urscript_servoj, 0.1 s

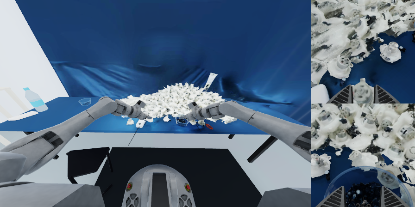R joints -34 -64 -45 -106 76 -44 -12, 516 -219 69, 66 29 -70, 41 -91 1, 49. L joints 37 50 36 -110 -58 56 -1, 491 86 89, 57 -47 -67, -64 -77 -1, 30. Base. Camera -120 23 589, 86 1 -51, 2 -100 0
servoj([-0.5878, -1.1201, -0.7842, -1.8431, 1.3336, -0.7644, -0.2051]) # right
rq_move(151) # right
servoj([0.6495, 0.8640, 0.6339, -1.9131, -1.0161, 0.9746, -0.0175]) # left
rq_move(192) # left
set_base([0.000, 0.000, 0.0000])

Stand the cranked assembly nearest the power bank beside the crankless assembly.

servoj([-0.5860, -1.1230, -0.7808, -1.8470, 1.3392, -0.7685, -0.2078]) # right
rq_move(149) # right
servoj([0.6452, 0.8644, 0.6273, -1.9199, -1.0261, 0.9875, -0.0113]) # left
rq_move(255) # left
set_base([0.000, 0.000, 0.0004])
